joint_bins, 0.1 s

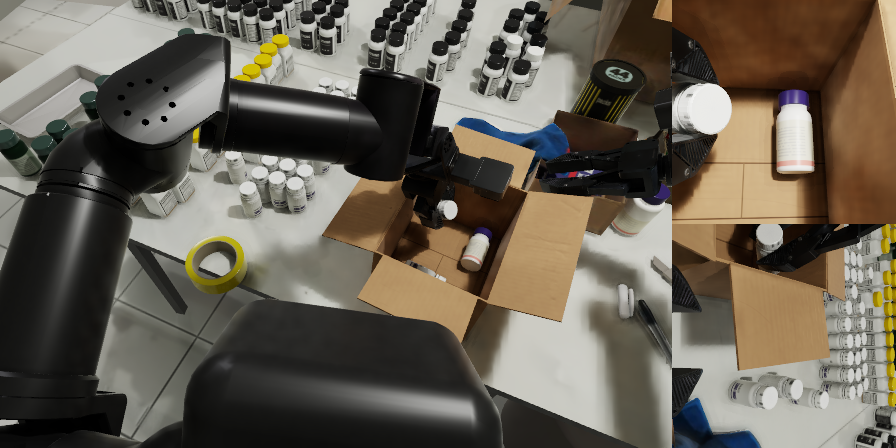R joints -88 -51 92 -49 -59 1 73, 614 -289 143, 24 78 -58, 95 -30 -1, 43. L joints 68 174 66 -82 53 38 -35, 538 -110 87, 24 -30 -92, -90 28 -33, 38. Camera 25 -19 726, 57 12 -81, 20 -98 0

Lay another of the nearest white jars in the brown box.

128 128 128 128 128 128 128 107 136 129 132 132 121 127 127 88
